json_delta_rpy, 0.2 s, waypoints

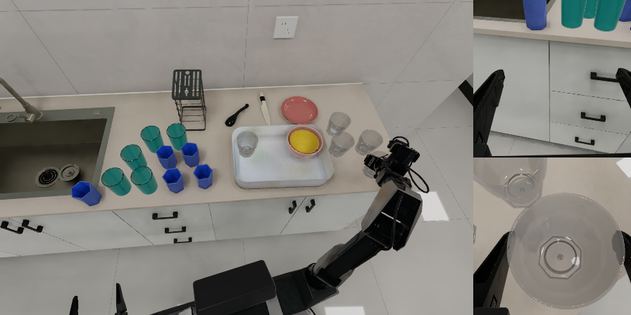R 288 -672 87, 53 -57 -63, -74 -68 -1, 85. L 126 341 86, 100 1 -2, 1 -100 1, 106. Camera -3 -3 869, 49 -16 -85, -28 -96 2

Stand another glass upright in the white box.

{"right": {"position": {"x": 1.6, "y": 13.4, "z": 69.7}, "rotation": {"roll": -2.3, "pitch": -2.0, "yaw": 7.0}, "grip": 0.41}}
